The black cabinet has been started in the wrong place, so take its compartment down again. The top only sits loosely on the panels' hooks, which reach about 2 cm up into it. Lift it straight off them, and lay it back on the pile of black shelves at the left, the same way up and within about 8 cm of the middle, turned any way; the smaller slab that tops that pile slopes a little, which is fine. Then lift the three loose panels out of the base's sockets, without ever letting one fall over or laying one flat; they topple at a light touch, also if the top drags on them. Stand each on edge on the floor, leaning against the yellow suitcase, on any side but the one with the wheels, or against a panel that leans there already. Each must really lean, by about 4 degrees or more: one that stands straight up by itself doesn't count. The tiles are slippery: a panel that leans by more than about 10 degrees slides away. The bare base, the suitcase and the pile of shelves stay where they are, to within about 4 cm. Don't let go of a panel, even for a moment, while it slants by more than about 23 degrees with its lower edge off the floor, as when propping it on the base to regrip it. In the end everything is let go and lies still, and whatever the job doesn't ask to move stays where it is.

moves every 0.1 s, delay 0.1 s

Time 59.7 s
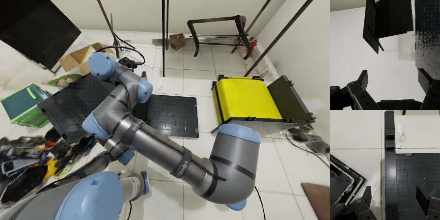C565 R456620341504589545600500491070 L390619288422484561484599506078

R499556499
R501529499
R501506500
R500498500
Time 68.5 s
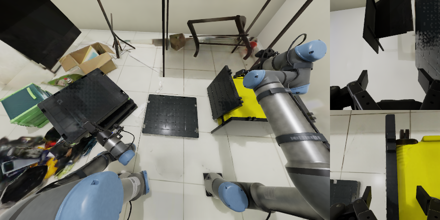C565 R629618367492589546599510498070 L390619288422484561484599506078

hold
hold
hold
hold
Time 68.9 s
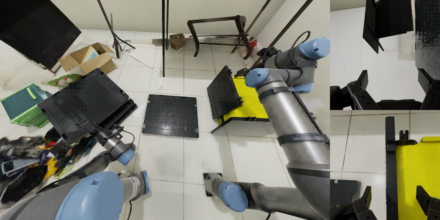C565 R629618367492589546599510498070 L390619288422484561484599506078

hold
hold
hold
hold
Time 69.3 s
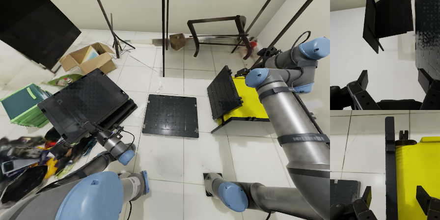C565 R630618367492589546599510498070 L390619288422484561484599506078

hold
hold
hold
hold
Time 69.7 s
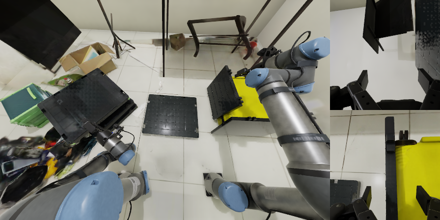C565 R630618367492589546599510498070 L390619288422484561484599506078

done
